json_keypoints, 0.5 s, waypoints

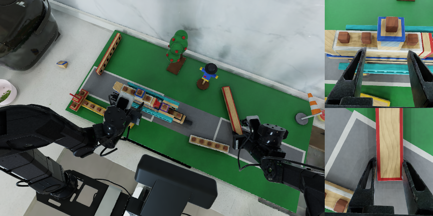R 383 -233 50, 49 23 -84, 44 -90 2, 32. L 336 186 144, 87 -1 -49, -4 -100 -5, 49. Camera 179 19 740, 27 10 -96, 35 -94 0
{"right": {"points": [324.1, -260.6, 150.4, 372.0, -210.0, 49.4, 394.8, -256.3, 50.2]}, "left": {"points": [231.7, 186.6, 202.9, 334.8, 151.4, 141.9, 337.3, 219.9, 145.2]}}

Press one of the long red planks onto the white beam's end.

{"right": {"points": [264.0, -245.0, 288.0, 286.8, -186.6, 185.2, 304.2, -196.6, 185.4]}, "left": {"points": [214.3, 259.9, 273.5, 285.4, 211.1, 183.2, 300.6, 278.5, 185.2]}}
